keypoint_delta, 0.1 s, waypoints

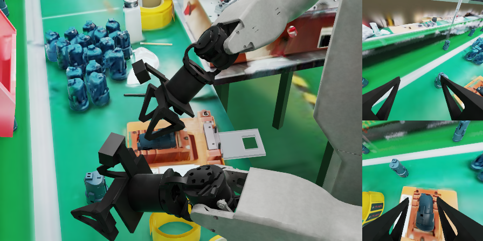R -67 665 705, -66 71 -26, -22 15 96, 59. L -144 613 494, -88 37 31, 34 0 94, 89. Camera 755, 0 68 73, 100 0 0

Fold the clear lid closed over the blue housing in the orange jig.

R502499499499495493495498501 L501502501
